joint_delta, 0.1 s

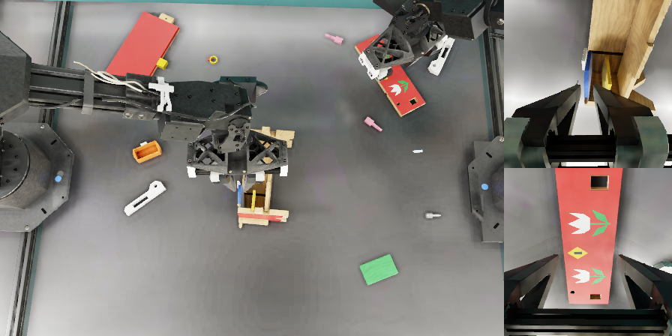R joints -45 8 32 -1 50 16, 233 -232 33, 1 0 -100, 50 -87 0, 60. L joints 5 18 8 165 -67 99, -14 50 83, -25 0 -97, 5 -100 -2, 12. Camera -173 14 812, 25 2 -97, 3 -100 -1

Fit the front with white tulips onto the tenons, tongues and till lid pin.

R500502500501503501501 L504495495499496497501
